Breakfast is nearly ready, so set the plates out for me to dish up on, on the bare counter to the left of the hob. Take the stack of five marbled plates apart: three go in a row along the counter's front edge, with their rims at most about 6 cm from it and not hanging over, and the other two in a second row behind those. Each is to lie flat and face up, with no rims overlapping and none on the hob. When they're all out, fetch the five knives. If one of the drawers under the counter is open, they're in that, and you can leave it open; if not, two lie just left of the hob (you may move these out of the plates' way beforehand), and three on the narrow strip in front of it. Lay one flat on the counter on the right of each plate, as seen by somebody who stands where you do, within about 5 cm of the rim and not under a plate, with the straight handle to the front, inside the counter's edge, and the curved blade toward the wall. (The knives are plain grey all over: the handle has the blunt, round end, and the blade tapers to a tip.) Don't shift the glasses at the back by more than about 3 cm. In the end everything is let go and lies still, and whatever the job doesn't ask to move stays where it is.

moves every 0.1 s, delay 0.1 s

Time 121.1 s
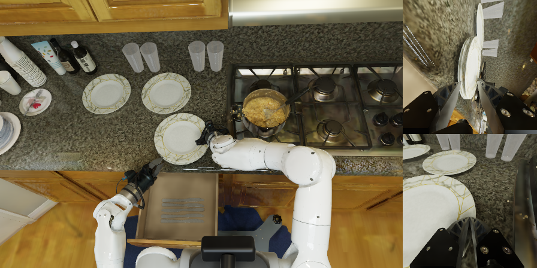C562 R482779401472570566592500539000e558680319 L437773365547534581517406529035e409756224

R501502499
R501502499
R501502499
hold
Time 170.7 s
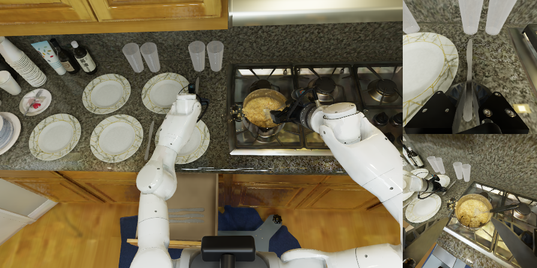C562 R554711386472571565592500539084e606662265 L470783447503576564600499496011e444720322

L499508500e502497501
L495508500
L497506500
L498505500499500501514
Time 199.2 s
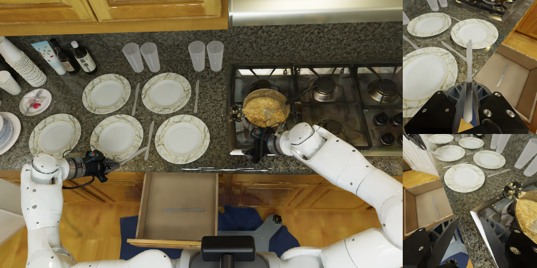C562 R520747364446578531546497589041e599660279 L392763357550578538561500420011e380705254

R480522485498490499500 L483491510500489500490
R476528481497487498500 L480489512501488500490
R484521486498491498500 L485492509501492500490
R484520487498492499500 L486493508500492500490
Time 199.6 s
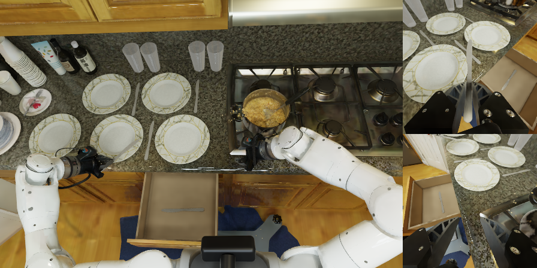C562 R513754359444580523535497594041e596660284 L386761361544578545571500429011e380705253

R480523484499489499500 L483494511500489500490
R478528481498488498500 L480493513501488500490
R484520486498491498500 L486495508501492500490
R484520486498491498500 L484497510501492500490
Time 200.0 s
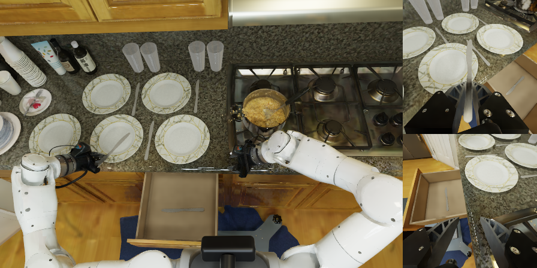C562 R505764354443581514520498598041e590662292 L379758365537578551581501441011e380705254

R480523485498489498500 L479499514500489500490
R477527481497488498500 L476499516500488500490
R484519486498491499500 L483498511501492500490
R484519486499493499500 L480502512501492500490
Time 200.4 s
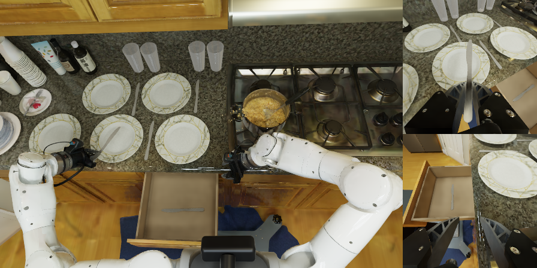C562 R497772348443582505506499600041e584664300 L370758370529577556588501453011e380705256

R481523485499494499500 L474507517500490499490
R478527481498494499500 L471510519500489499490
R484520485498496499500 L479508512500491500490
R484520486 L479512511500492500490
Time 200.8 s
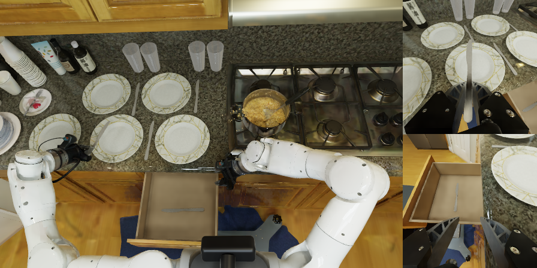C562 R491779344444583501500499600041e579666305 L361760376522577560594501465011e380706261

R480523485 L476516515500491500490
R478527478 L473520516499489500490
R484520483 L481514511499492500490
R484520483e482507511 L480514511500493500490e504511516
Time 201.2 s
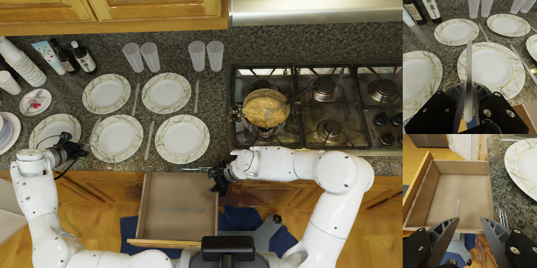C562 R483787339444583501500499600041e573670310 L352765382514577563597501477011e381708267

R480523483e478510513 L475516514500491500490e506513522
R479528479 L473519516500489499490
R485520483 L481512512500492499490
R484519485 L487513507500495500490
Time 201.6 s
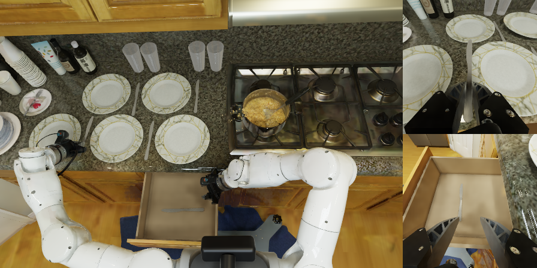C562 R476796334444583500500499600041e566675315 L343772388507577564599500489011e384712275

R480523485 L488514507501495500490
R477527480 L489518506500495500490
R484519484 L492514504
R486521486 L496513501
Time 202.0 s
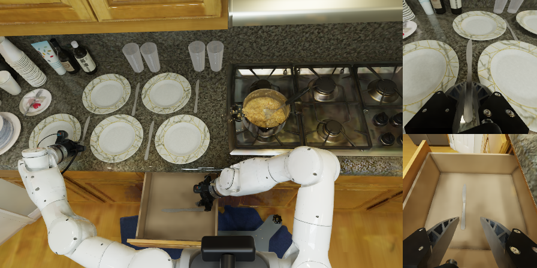C562 R467805328444583500499500600041e558683319 L338778391502577564600500496011e386714280

R485526488 L498515500
R485527486 L499517499
R488521489 L500513500
R492518493 L499509499
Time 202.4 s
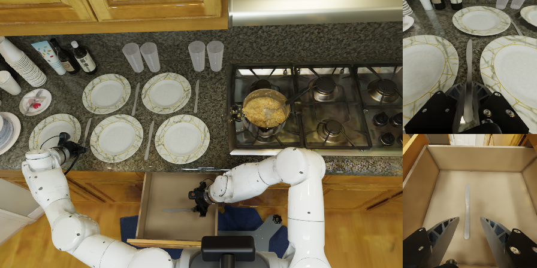C562 R462813325444583500500500600041e553689322 L338782391502577564600500496011e387715281

R495517495 L500506500
R498515496 L500505500
R499512496 L500504500
R499510496 L499504500
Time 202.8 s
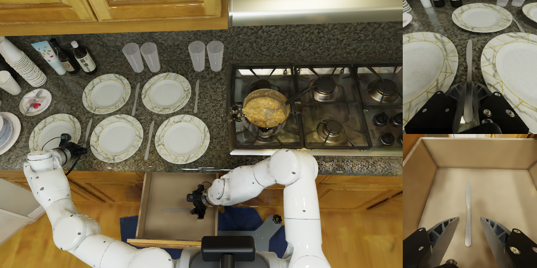C562 R460819324444583500500500600041e550694323 L338785391502577564600500496011e387716282

R499510496 L499503500
R499510496 L500503500
R499509497 L500504499
R499508497 L500504499
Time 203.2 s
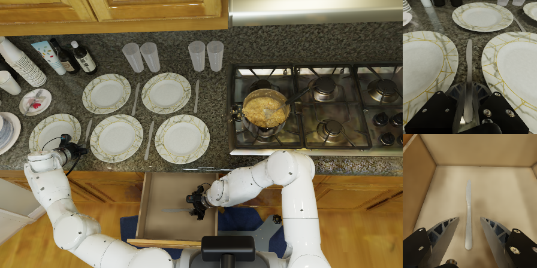C562 R459822324444583500500500600041e549697323 L338786391502577564600500496011e387717282

R500505497 L500502500500500500514
R501503497 L500501500500500500514
R501502497 L500500500500500500511
R501502497
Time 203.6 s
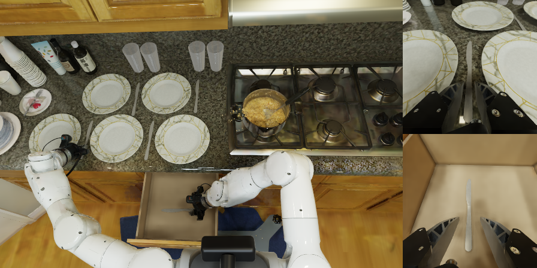C562 R459823324444583500500500600041e548698323 L338786391502577564600500496024e387717282

R500502497
R500501497
hold
hold
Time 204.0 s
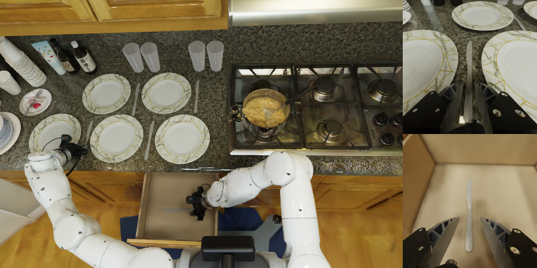C562 R459823324444583500499500600041e548698323 L338786391502577564600500496024e387716281

hold
R499510499500499500484 L500486498
R498519499500499500484 L500471495
R499518499500499500491 L499471496
R500512500 L500475489501500500540
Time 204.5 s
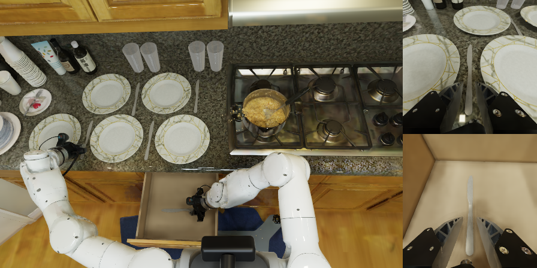C562 R459829323444583499498500600025e546701324 L337778389502577564600500496024e385714277

R500510501 L501476479500500500540
R500510501 L498475473500500500540
R500506501 L501486486500501500528
R500505501 L501489483499501500515
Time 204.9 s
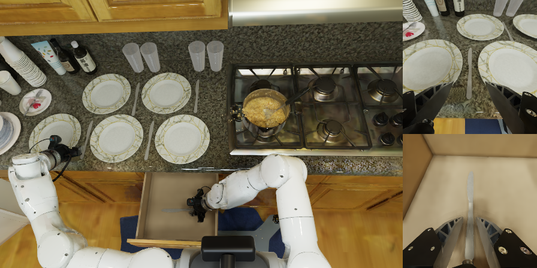C562 R459832323444583499498500600024e545705324 L337769381502576565600500497079e382710267

R500505500 L502487478499501500505
R500505500 L497486475
R500503501 L500494487
R500502501 L501500496
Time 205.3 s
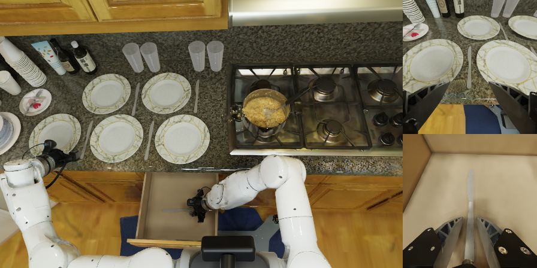C562 R459833323444583499498500600024e545706324 L337764373502577564600500496083e380707260

R501503500 L502501500
R502503500500500499476
R502503499500500499476
R502503498500500499490
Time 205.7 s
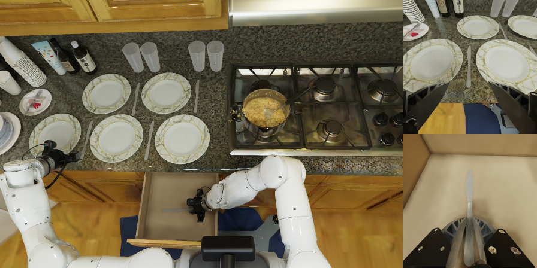C562 R458833324444583499498500600011e545706324 L337765374503577564600500496083e380707260

R503503498500500499491
R503497498500500499491
R503491498
R501492501
R500491504
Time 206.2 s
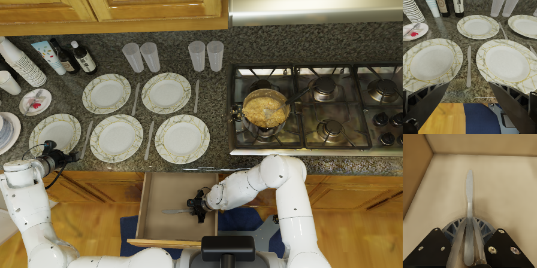C562 R459831323444583499497500600011e545704324 L337765373503577564600500496083e380707260

R501490503
R500490503
R500491502
R500491501
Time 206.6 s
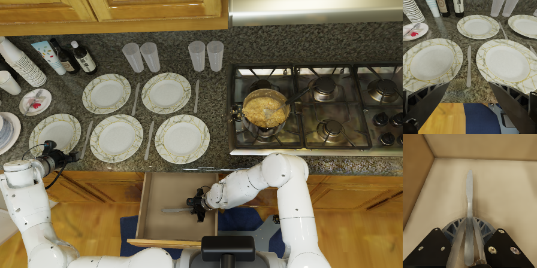C562 R459829323444583499497500600011e546702324 L337765373503577564600500496083e380707260

R500491502
R500492502
R500495502
R500497502
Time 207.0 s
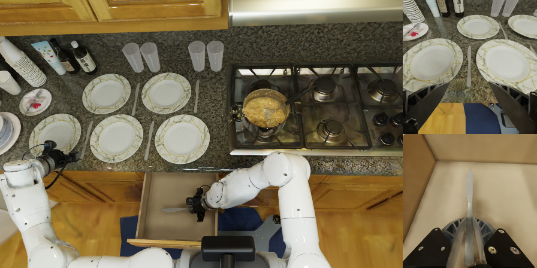C562 R459826323444583499497500600011e547699323 L337765373503577564600500496083e380707260

R500499502
R500499502
R500499502
R500499502
R500499502
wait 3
R506480505500506500491
R511461510500512500491
R512448513500515501491
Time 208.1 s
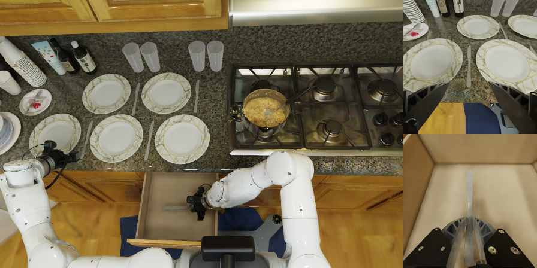C562 R461818326445583504507500600011e551693322 L337765373503577564600500496083e380707260

R513445512500516501491
R513443513501516501491
R513442512501515500491
R514442513500516500491
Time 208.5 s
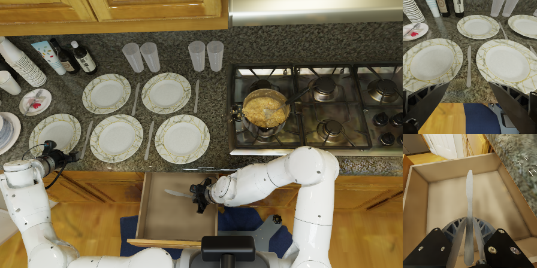C562 R467799331447583515528500596011e562680318 L337765373503577564600500496083e380707260

R513442514501516501491
R514451521501517501491e518470477
R516459527501518501491e512475480
R515473529502519500491
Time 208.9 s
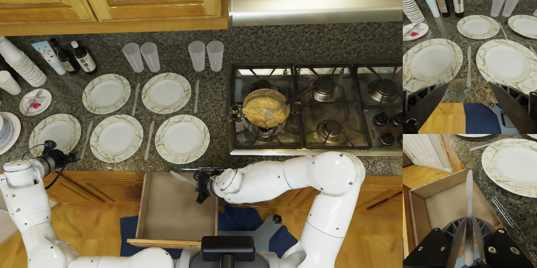C562 R474776340453583530555501583011e570667309 L337765373503577564600500496083e380707260

R512484526501519500491
R511493527500519500491
R511495531501519499491
R511499533501519499491
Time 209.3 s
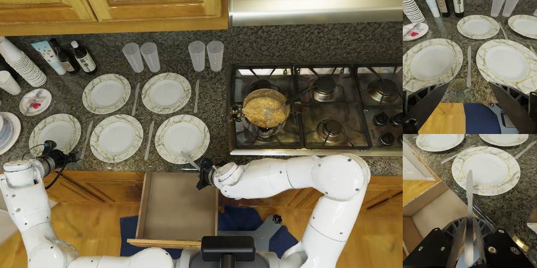C562 R479771350463583541575501567011e570664307 L337765373503577564600500496083e380707260

R511501533501519500491
R512503532500520500491
R511504531500520500491
R510505530500519500491
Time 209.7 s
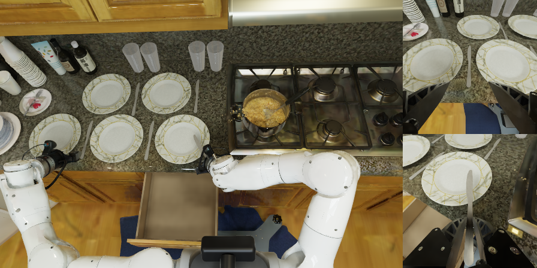C562 R485771366478583551592500539011e565667311 L337765373503577564600500496083e380707260

R510506529500519500491e490520515
R510507528500519500491e491526517
R508509526499520500491
R507511523500518500491
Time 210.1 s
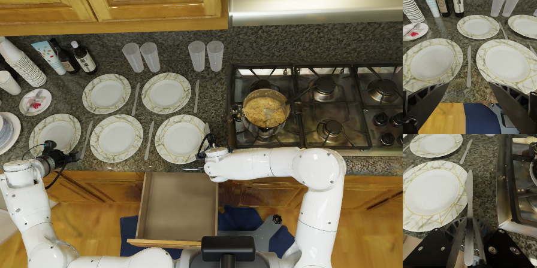C562 R490774377494583555599500511011e561674316 L337765373503577564600500496083e380707260

R505512520500516500491e488528514
R504509509500509500491e499528512
R499513502499503501491
R500516500
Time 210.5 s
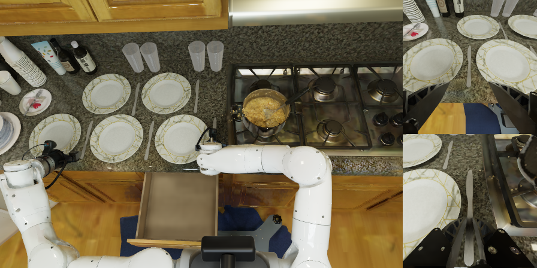C562 R491777383502583556600500496011e558683320 L337765373503577564600500496083e380707260

R501517501e503520506
R500514500e504521506
R501510498
R500507499
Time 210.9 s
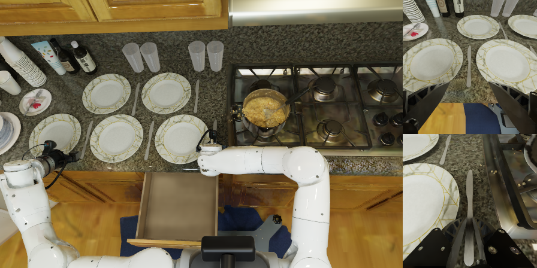C562 R491782383502583556600500496011e559688321 L337765373503577564600500496083e380707260

R501508500
R500510499e502513503
R500510498e502514503
R500510498
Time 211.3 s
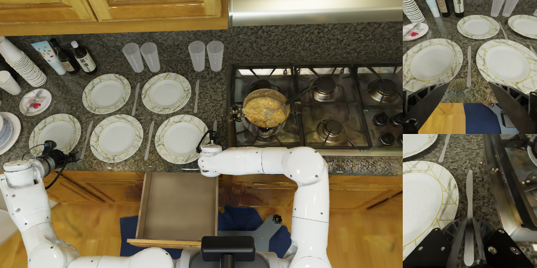C562 R491785383502583556600500496011e559691322 L337765373503577564600500496083e380707260

R501505499500500500515
R501502499500500500515
R500502499500500499511
R500502499
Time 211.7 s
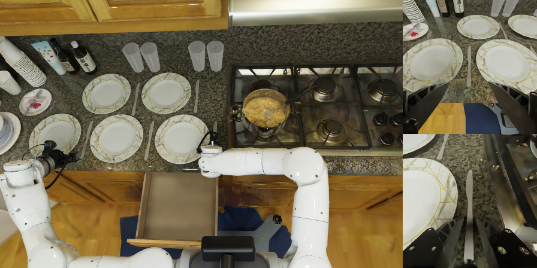C562 R491785384502583556600500496024e559692322 L337765373503577564600500496083e380707260

R500502499
R501502499
R500502499
hold
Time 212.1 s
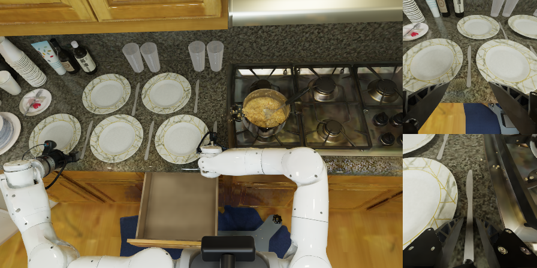C562 R491786383502583556600500496024e559692322 L337765373503577564600500496083e380707260

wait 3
R500486498
R500471496
R498458488501500501540
R498457479501500501540
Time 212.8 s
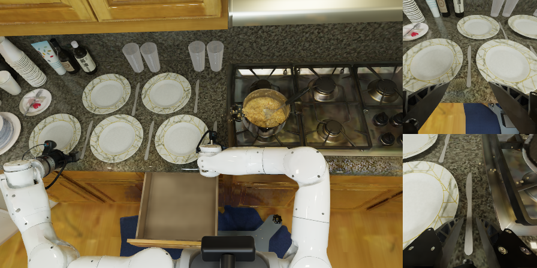C562 R492777380503583555600499495039e561688321 L337765373503577564600500496083e380707260

R496463469501499501540
R496467463501499501526
R497473463500499500513
R497475469
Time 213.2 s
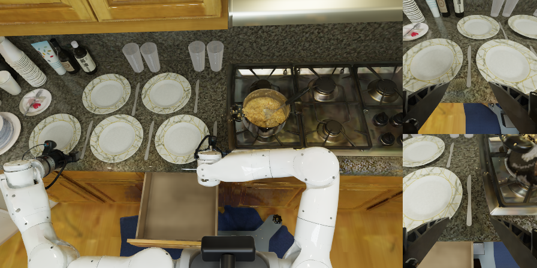C562 R491765366503583555600499496083e563681318 L337765373503577564600500496083e380707260

R498485483
R498493496
R500497501
R500498501
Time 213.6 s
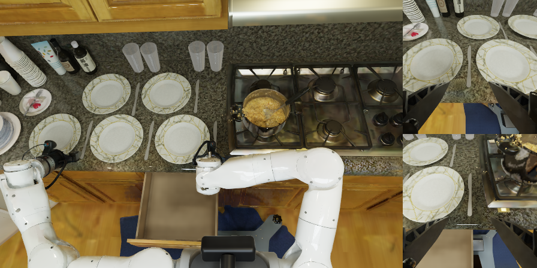C562 R490762362503583555600499496083e564678317 L337765373503577564600500496083e380707260

R500498501
R500497501
R500498501
hold
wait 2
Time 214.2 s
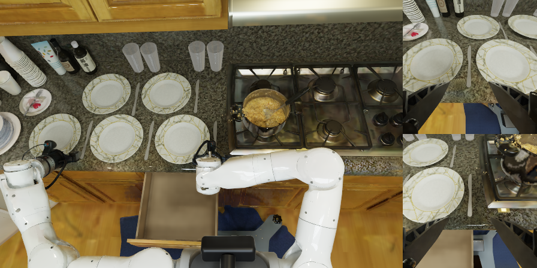C562 R490761362502583556600500496083e564678317 L337765373503577564600500496083e380707260

hold
hold
hold
hold
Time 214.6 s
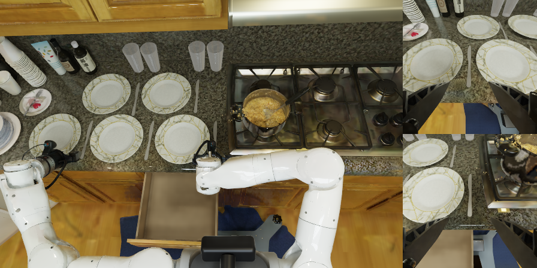C562 R490761362503583556600500496083e564678317 L337765373503577564600500496084e380707260

hold
hold
hold
hold
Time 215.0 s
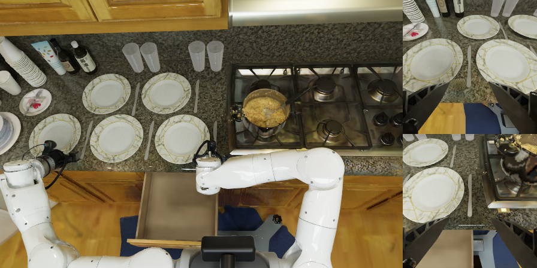C562 R490761362503583556600500496083e564678317 L337765373503577564600500496084e380707260

hold
hold
hold
hold
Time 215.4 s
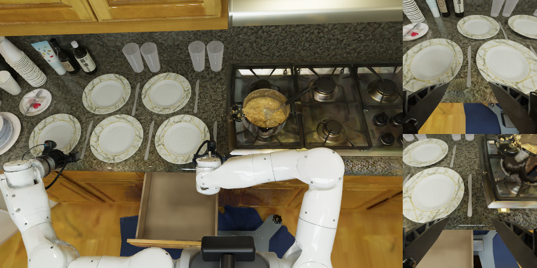C562 R490761362503583556600500496083e564678317 L337765373503577564600500496084e380707260

done
